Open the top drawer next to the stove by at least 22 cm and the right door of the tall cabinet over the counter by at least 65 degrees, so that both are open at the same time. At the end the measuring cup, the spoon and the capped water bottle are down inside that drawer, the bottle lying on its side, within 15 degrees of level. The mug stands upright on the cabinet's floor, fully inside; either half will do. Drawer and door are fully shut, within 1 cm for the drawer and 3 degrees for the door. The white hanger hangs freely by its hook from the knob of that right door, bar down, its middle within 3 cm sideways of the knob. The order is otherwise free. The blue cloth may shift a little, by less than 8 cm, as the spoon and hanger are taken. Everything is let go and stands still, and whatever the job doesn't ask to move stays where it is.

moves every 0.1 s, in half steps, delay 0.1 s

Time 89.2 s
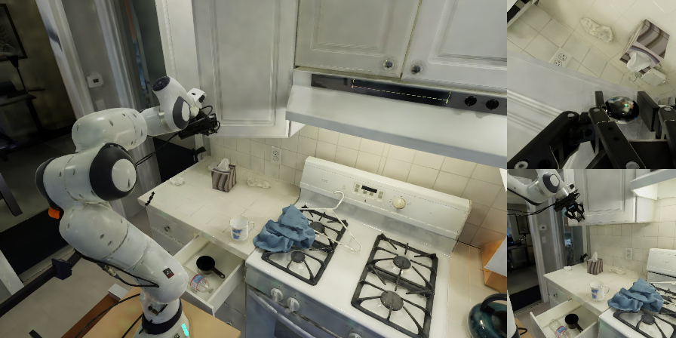C531 R455624528533574559408539502033e410585373

R530510402500488496490
R535508398500486496490
R540508389500482496490
R538508409500488496490
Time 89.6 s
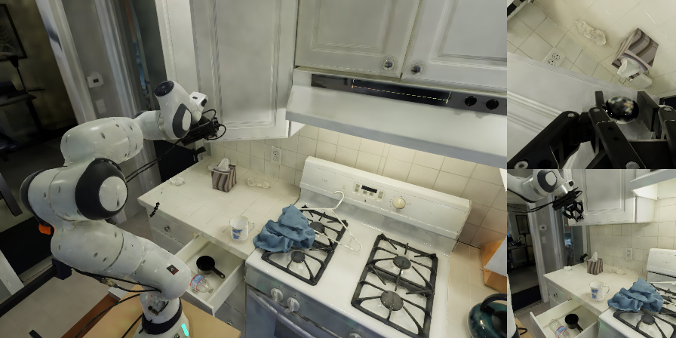C531 R457624516527574562408540493033e410587362

R544508405502488497490
R551508402500486496490
R556508394499480497490
R549508413499488497490
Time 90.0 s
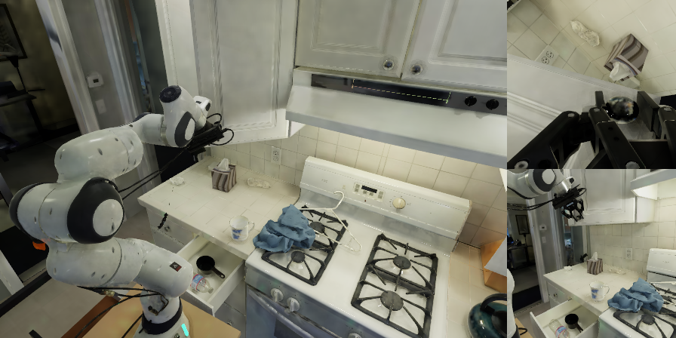C531 R460624506521573565410540484033e412590351

R557508411499488497490
R563508409499486497490
R562508416499486497490
R569508411499484497490
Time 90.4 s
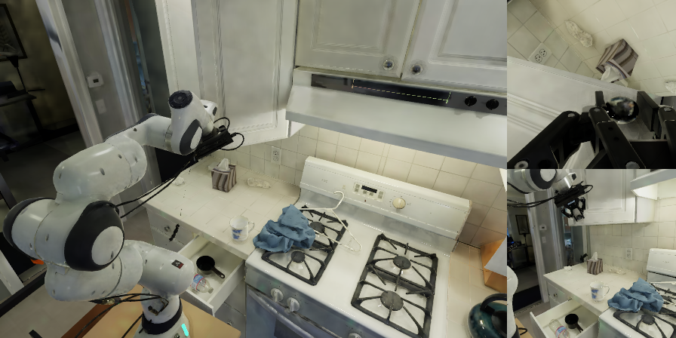C531 R464624495514573567412540474033e415594341

R576508408499484497490
R567508426499488497490
R569508431499488497490
R565508441500490496490
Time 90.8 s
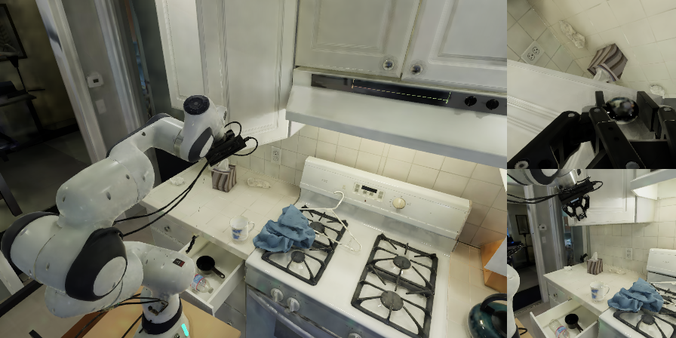C531 R471624485506573568415539465033e419599333

R564508447499490495490
R561508452499492495490
R555508458499494495490
R547508467499498495490
